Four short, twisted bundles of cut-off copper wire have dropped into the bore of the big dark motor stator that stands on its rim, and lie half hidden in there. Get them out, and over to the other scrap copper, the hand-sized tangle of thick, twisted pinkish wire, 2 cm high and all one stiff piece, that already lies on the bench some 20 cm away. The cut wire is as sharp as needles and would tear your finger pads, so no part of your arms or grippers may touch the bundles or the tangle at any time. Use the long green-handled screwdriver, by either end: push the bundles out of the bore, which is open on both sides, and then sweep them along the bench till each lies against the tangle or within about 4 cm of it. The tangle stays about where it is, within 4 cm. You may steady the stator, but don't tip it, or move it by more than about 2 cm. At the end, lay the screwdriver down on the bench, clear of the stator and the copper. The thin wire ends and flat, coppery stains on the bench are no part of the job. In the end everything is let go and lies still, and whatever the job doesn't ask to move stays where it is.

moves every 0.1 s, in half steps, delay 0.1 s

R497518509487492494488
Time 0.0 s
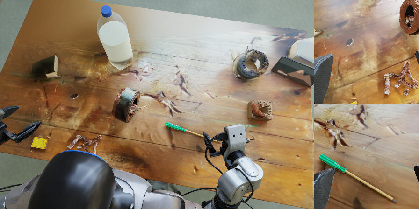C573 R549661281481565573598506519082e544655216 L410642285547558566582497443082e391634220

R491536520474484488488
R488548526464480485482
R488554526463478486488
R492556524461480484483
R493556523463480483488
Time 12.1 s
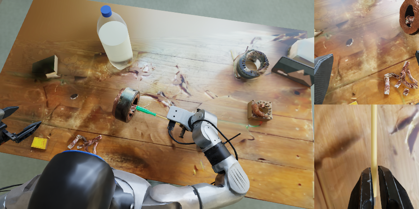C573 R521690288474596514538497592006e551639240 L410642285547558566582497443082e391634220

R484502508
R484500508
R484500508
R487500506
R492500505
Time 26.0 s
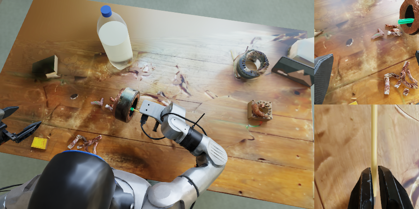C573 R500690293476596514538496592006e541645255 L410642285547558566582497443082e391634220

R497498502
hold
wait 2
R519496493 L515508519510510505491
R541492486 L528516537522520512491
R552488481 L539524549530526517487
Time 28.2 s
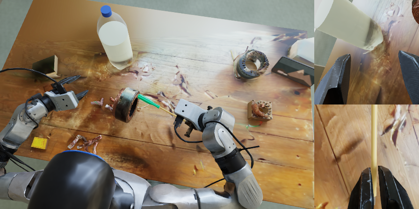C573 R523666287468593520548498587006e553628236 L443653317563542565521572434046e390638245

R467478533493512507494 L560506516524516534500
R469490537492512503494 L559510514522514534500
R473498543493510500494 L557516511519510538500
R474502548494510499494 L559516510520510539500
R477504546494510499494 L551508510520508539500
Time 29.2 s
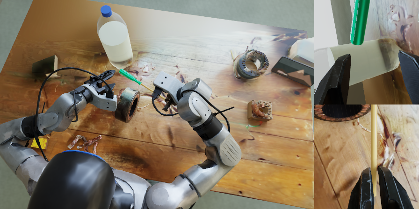C573 R507660303464592518553504585006e543627258 L466654322555551566473586457046e401639270

R494500520e490486514 L523478507515504509500
R497500518e492486510 L519480507513502509500
R494502513 L518478505514502507500
R494504513 L518478505513502506500
R493500514 L516478506513504506500
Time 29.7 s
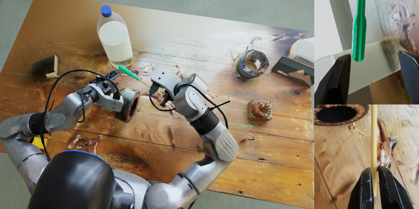C573 R505660307466592519554503584006e541625261 L470654323552552568465585461046e405639273

R494500513 L518476505513504506500
R499500510 L512478504512502504500
R503500508 L511478502510502501500
R504498507 L507476503509502499500
R503498505 L508474502508502497500
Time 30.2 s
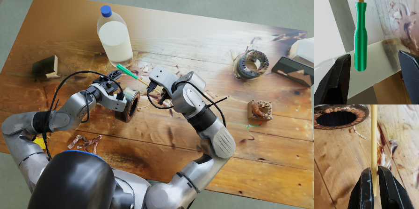C573 R504660308465592518554504584006e540625262 L471655323550553568461585463046e407639275

R503498505 L508474502508502497500
R503498505 L508474502509502496500
R503498505 L507474503509502496500
R503498505 L507474503509502496500
R503498505 L508474502509502496500
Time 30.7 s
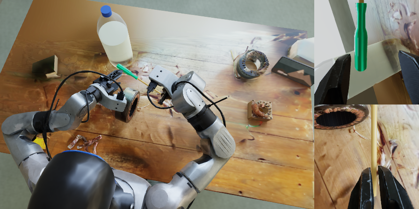C573 R504660308465592518554504584006e540625262 L471654323550553568461585463046e407639275

R503498505 L508474502508502497500
R503498505 L507474503508502497500
R503498505 L507474503508502497500
R502498503 L508474502509502496500
L508474502509502496500
L508474502509502496500
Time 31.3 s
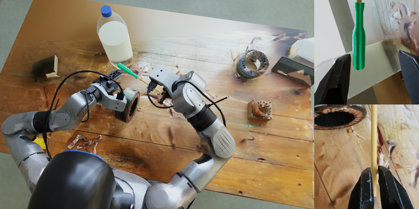C573 R504660309466592519555503584006e540625262 L471654323550553568461584463046e407639275

L507476500509504496500
L513478509509504496511
L515482516509504499511
L519484526508502497507
L519484526509502499500
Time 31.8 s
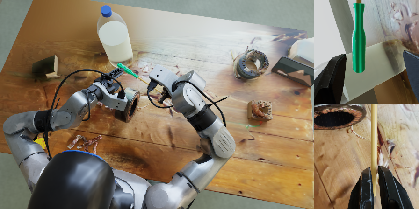C573 R504660309466592519555503584006e540625262 L472655325551553568461585463056e407640276

L518484524511502498500
L514478515511502498500
L513476513511502498500
L516476514509504496500
L515476516509504496500
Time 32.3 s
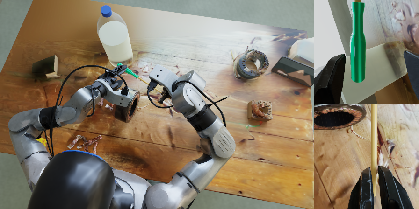C573 R504660309466592519555503584006e540625262 L474657328550553568461584463057e410641277

L515478516509504496500
L517478515508504497500
L515476509508502497500
L512474504508502497500
L511472502509502496500
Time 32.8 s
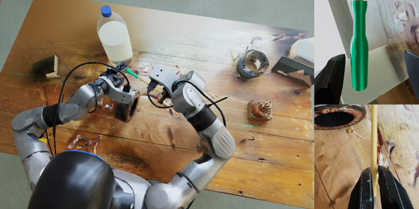C573 R504660309466592519555503584006e540625262 L475658331551553568461584463057e411641278

L511470502509502496500
L511470502509504496500
L508470502509504496500
L508470502511504498500
L507470503509502496500
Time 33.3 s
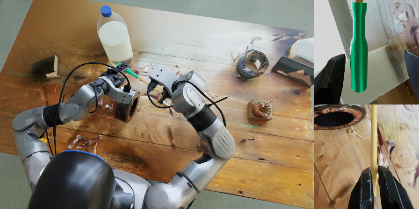C573 R504660309466592519555503584006e540625262 L475659331551553568461584463057e411641278

L507470503509502496500
L507470503509502496500
L507470503509502496500
L507470503508502497500
L507470503508502497500
L507476503508502497500
L507478503506502498500
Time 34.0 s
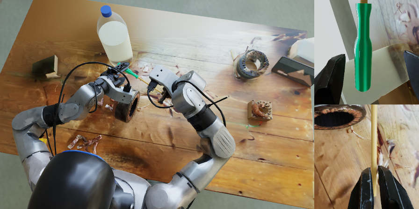C573 R504660309466592519555503584006e540625262 L476658331551552568461585464057e411641278

L506478501506500498500
L506480501506500498500
L506480501508500497500
L508480502506502498500
L508482502506502498500
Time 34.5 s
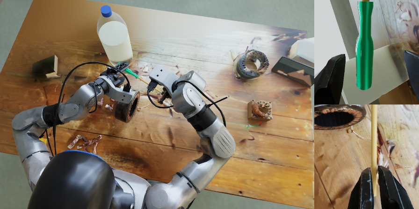C573 R504660309466592519555503584006e540625262 L475657331551552569461585465057e411641278

L507482500506502498500
L507482500506502498500
L507482500506502498500
L507484500506502498500
L507484500506502498500
L507484500
L507484500
L507484500
L506486501
L504488502
L503492501
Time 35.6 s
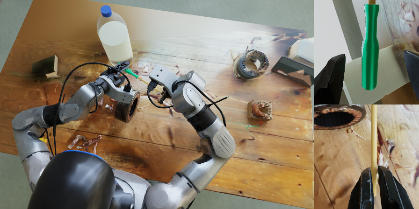C573 R504660309466592519555503584006e540625262 L476656331552550569461586467057e412641279

L503494501
L501494502
L501494502
L501494502
L501494502
L501494502
L501496502
L500498500
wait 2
L503498501500500500484
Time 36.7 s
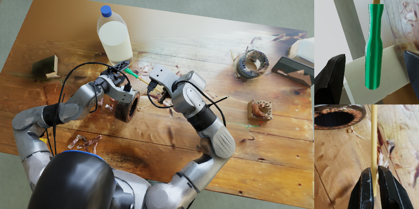C573 R504660309466592519555503584006e540625262 L476655331552550570462586467057e412641279

L504498502500500500484
L502498503500500500460
L499502503498500501460
L500502500498500501471
L500500500500500500484
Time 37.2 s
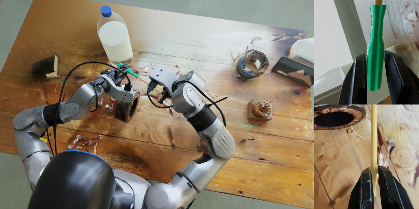C573 R504660309466592519555503584006e540625262 L477655332552549570462586467017e412641279

L500500500500500500484
L500500500500500500484
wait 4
R500500500500500500530
R500500500500500500530
R500500500500500500522
hold
hold
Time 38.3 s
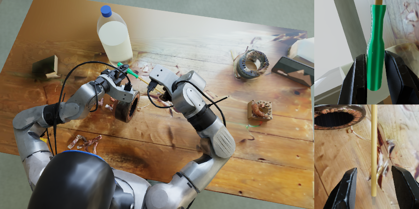C573 R504660309466592519555503584034e540625262 L477655332552549570462586467017e412641279

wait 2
R507480493 L476506518494498499490
R517458486 L452514533490494499490
R525444479 L435518544486492497490
R516462480 L452512533491494497490
R521480470501500502524 L453512530491494497490
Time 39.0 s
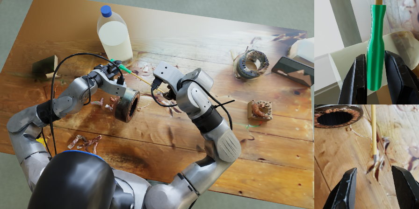C573 R508652308467592521556501583035e542621259 L469657337549553569463585462017e409640277

R530490457506500501524 L443516534489494498490
R539486449509500503513 L432520542486492497490
R521486463508498502500e527488449 L448514531489494498490
R521486463509498503523e524486444 L448516526487494499490
R526492455509500503523 L439522527486494500490
